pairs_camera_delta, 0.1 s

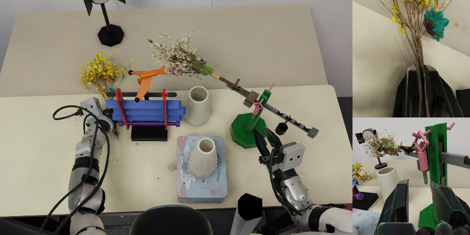R 213 35 758, -33 -84 44, 93 -21 30, 22. L -204 -28 969, 10 -53 84, 88 -35 -33, 6. Camera 864, -1 -46 -89

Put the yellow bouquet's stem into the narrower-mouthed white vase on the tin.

R: rotation rx=+0.0 ry=+0.0 rz=-0.1 grip=+1 | L: position x=-4 y=-1 z=-3 grip=-3
